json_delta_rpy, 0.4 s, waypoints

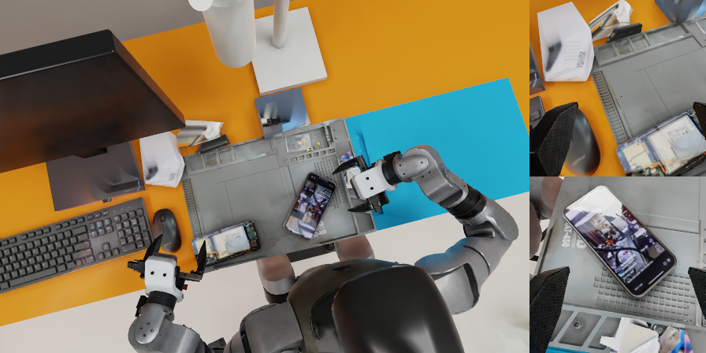R 179 -81 100, -9 70 -70, 99 14 1, 82. L 165 276 169, 74 -32 -59, -39 -92 0, 82. Camera 183 100 801, 10 -2 -99, -25 -97 0

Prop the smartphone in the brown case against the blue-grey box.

{"right": {"position": {"x": -29.2, "y": 72.0, "z": -32.0}, "rotation": {"roll": -8.3, "pitch": 4.2, "yaw": 28.6}}}
